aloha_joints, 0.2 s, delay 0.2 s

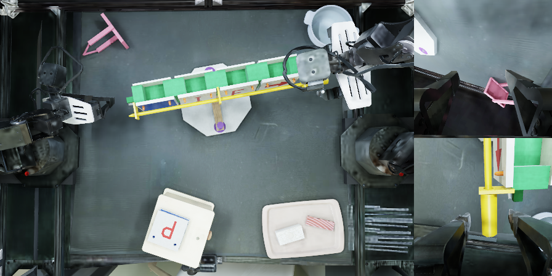R joints -41 -23 19 12 82 -50, 145 -230 257, -4 25 -97, 98 18 0, 41. L joints 19 -42 70 37 32 -94, 135 279 103, 46 -42 -78, 16 91 -38, 62. Camera 4 -9 862, 4 1 -100, 0 -100 -1
[0.337, -0.735, 1.213, 0.644, 0.555, -1.640, 1.00, -0.711, -0.397, 0.338, 0.212, 1.437, -0.878, 0.66]

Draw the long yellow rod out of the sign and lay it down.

[0.337, -0.735, 1.213, 0.644, 0.555, -1.640, 1.00, -0.711, -0.392, 0.341, 0.211, 1.435, -0.880, 0.57]
